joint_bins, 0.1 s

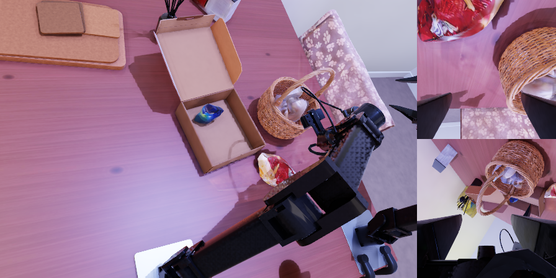R joints -27 93 93 -80 -60 -115, 340 -311 273, 47 73 -49, -83 17 -54, 67. L joints -60 113 97 -46 -3 13, 261 -106 134, 31 -36 -88, 92 36 18, 86. Camera 14 501 743, 37 -40 -84, -19 -91 36

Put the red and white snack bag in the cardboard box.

128 128 128 128 128 128 192 127 130 131 121 131 139 254
